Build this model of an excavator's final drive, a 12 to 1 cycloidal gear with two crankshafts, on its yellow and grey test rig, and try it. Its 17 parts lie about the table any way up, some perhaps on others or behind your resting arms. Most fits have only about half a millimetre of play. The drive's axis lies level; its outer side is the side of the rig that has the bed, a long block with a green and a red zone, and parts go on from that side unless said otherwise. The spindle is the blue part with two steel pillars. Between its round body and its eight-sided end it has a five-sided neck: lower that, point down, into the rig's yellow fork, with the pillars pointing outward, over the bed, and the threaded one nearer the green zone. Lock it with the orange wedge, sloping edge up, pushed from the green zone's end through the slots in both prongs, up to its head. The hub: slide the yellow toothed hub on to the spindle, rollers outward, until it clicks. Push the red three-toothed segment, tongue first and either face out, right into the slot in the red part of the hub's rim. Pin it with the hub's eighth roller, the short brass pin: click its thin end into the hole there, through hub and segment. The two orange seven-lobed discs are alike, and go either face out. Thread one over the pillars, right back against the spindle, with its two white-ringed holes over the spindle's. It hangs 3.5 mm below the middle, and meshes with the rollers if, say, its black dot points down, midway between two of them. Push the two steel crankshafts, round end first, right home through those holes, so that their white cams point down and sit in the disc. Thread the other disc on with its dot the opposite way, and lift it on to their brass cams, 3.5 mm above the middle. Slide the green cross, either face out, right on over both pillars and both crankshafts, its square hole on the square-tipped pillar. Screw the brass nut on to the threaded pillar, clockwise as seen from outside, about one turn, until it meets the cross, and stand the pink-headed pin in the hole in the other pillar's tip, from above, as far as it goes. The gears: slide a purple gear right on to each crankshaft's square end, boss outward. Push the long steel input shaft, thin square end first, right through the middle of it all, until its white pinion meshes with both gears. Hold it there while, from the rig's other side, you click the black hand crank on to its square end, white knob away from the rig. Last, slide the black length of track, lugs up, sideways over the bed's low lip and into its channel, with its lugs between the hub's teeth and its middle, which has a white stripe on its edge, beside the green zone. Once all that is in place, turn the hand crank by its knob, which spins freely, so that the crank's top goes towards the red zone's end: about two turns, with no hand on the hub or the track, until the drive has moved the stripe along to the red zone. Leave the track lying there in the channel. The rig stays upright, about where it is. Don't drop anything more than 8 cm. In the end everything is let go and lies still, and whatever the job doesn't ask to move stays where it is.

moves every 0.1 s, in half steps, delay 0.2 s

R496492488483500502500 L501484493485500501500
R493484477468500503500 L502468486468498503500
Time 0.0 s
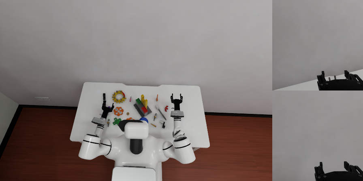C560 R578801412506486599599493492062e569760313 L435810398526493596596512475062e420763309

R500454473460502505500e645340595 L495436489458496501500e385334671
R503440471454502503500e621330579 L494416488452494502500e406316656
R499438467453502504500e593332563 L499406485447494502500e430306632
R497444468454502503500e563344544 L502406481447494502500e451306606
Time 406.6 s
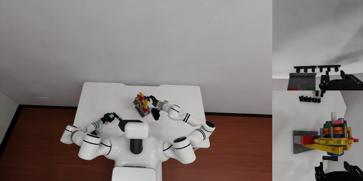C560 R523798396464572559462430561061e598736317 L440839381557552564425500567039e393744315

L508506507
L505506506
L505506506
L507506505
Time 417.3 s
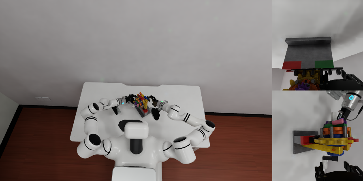C560 R523798396464572559462430561061e598736317 L494819412573553544448500585044e423731346

L487490500
L482488496
L478482493
L469474487
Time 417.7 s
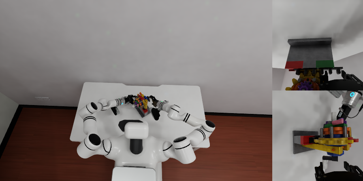C560 R523798396464572559462430561061e598736317 L492818411573553544448500585044e420729346

L461470484
L471480492
L488492504
L500496504
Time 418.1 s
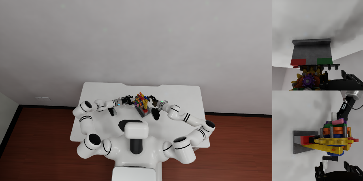C560 R523798396464572559462430561061e598736317 L486813407572553544448500585044e414724346

L499496503
hold
hold
hold
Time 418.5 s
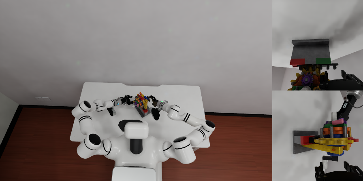C560 R523798396464572559462430561061e598736317 L486813407572553544447500585044e413723346

hold
R510510506498494505464 L488488495
R519516511496490509464 L478482487
R530518514495494507476 L473484487
R516506510498498505494 L483492493
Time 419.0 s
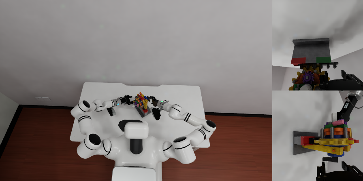C560 R525800397459571557461430560032e599734317 L484811406573552544448500585044e411721345

R511504508498498505500 L487492496
R509508504496494506500 L487490491
R515506508496496506500 L485492492
R512502510498498505500 L487494493
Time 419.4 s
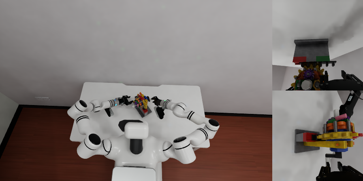C560 R527803398454571553461430560026e602729317 L481809404573552545448500585044e408719344

R511504508497498504500 L487494493
R510504506497496504500 L487494493
R508502507498498505500 L488494495
R505502504 L493498495
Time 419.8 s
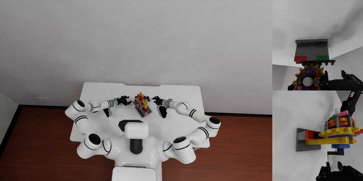C560 R530804399450571551461430559026e602725318 L479807403573552545447500585044e406717344

L496502497
L496502497
L496502497
L499502498
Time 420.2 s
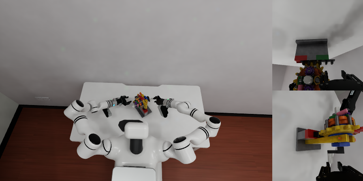C560 R530804399449570550462429560026e602725319 L478807403572552545447500585044e405716343

L499504498
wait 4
R491512509
R484522517
R483516511
R484514508
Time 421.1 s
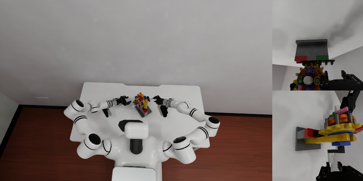C560 R529806401450570551463429560026e601727319 L478807403572552545447500585044e405716343

R487516509
R487514509
R491508505
R491508505
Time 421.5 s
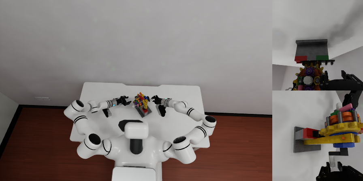C560 R527809403449570551463429560026e598729321 L478807403572552545447500585044e405716343

R492510506
R493506504
R493506504
R492510506
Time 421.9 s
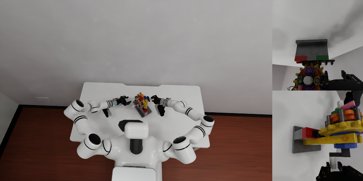C560 R525811404449570551463429560026e596731323 L478807403572552545447500585044e405716343

R493508504
R496502500498498501474
R497500499500498500474
R497500499500500500484
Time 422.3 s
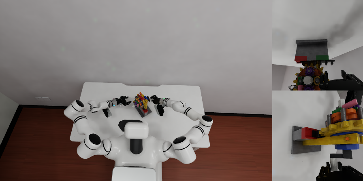C560 R525812405449570550462429560017e595732323 L478807403572553545447500585044e405716343

R497500499500500500484
R499498498500500500484
hold
hold
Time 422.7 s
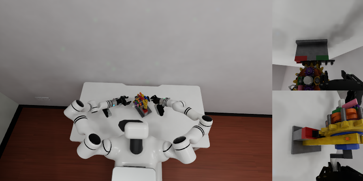C560 R524812405449570550463429560017e595732323 L478807403572553545447500585044e405716343

hold
hold
R496504509
R489508519
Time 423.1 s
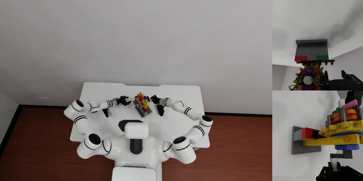C560 R524812405449570550462429560017e595732324 L478807403572553545447500585044e405716343

R484506522
R481502521
R483498520
R483494520
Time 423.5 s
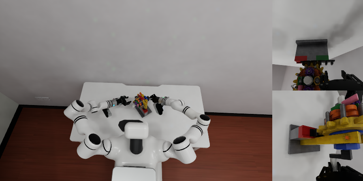C560 R523813409449570551462429560017e592734326 L478807403572553545447500585044e405716343

R483490520
R485486519
R486482516
R489480514
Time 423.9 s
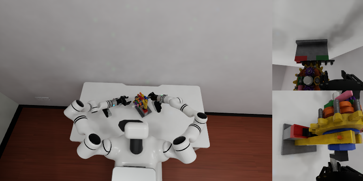C560 R520811413449570550462429560017e589733329 L478807403572553545447500585044e405716343

R490476512
R494474510
R496474506
R499474503
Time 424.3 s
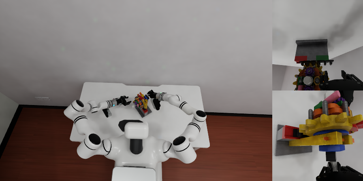C560 R518807416449570550463429560017e588731331 L478807403572553545447500585044e405716343

R500482500
R500494500
hold
hold
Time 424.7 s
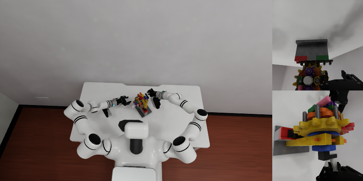C560 R518803416449570550463429560017e588729332 L478807403572553545447500585044e405716343

hold
R503486496
R504472491
R510468484
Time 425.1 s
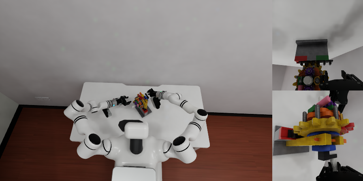C560 R518802416449570550463429560017e589727332 L478807403572553545447500585044e405716343

R512472480
R517480476
R518486473
R520496469
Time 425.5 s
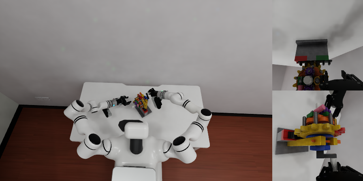C560 R519797413449570550462429560017e593724330 L478807403572553545447500585044e405716343

R521502467
R520510469
R519516470
R518526473
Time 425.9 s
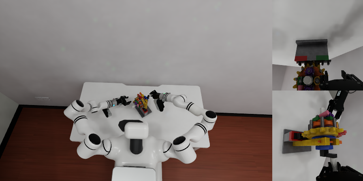C560 R523796406449569551462429560017e598722325 L478807403572553545447500585044e405716343

R517532476
R512540480
R507542487
R499536498
